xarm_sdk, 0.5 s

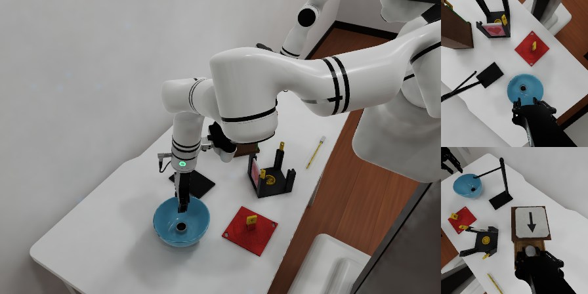R 386 -150 143, 21 22 -95, 73 -68 0, 36. L 395 298 143, 15 2 -99, -70 70 -9, 43. Camera 53 686 799, 37 -63 -68, -85 -52 1
right.set_servo_cartesian([386.0, -150.2, 143.0, 179.8, -17.9, 46.9])
right.set_gripper_position(491)
left.set_servo_cartesian([395.0, 298.2, 143.3, -174.8, 7.0, -134.3])
left.set_gripper_position(592)

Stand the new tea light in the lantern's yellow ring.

right.set_servo_cartesian([389.2, -150.8, 184.7, 180.3, -18.4, 46.1])
right.set_gripper_position(249)
left.set_servo_cartesian([379.4, 262.1, 175.5, -168.7, -6.3, -129.9])
left.set_gripper_position(601)
